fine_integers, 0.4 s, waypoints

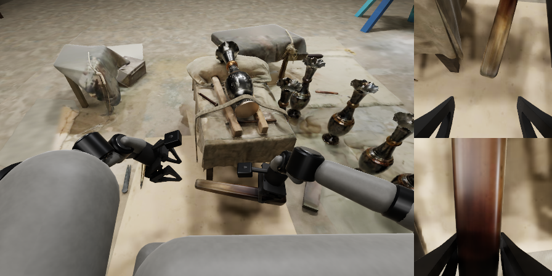R 381 -115 138, -6 21 -97, 98 -18 -10, 40. L 423 147 220, 2 -69 -72, -99 -9 6, 64. Base. Camera 64 60 733, 69 0 -72, -1 -100 0
38140,-11480,13846,-22602,-18672,-1322,4010,42330,14668,22010,18683,-16583,6903,6391,0,0,0

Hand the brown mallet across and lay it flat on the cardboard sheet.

40160,-6332,15810,-21482,-20373,-1344,0,41450,12607,21090,17620,-17407,6604,6469,-10,-23,-4
